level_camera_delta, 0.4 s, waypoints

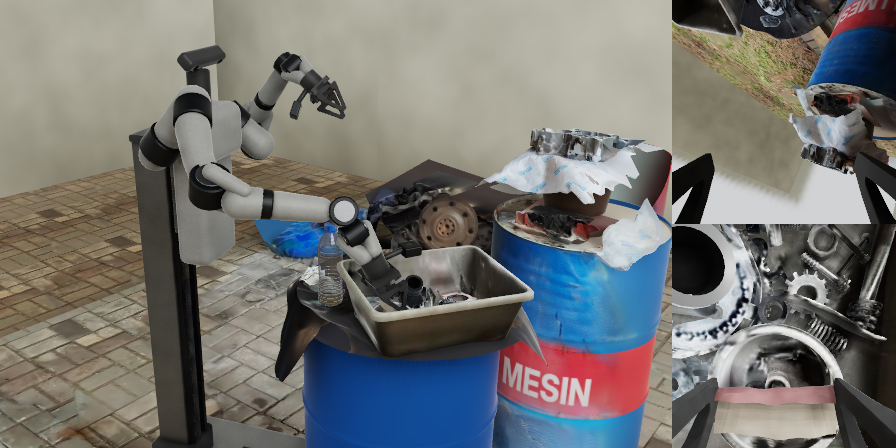R 131 739 1520, 43 88 18, 38 0 -92, 71. L 15 408 2023, 71 64 -29, -2 43 90, 89. Camera 823, 0 34 94, 100 0 0

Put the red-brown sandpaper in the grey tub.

R500500500500500500517
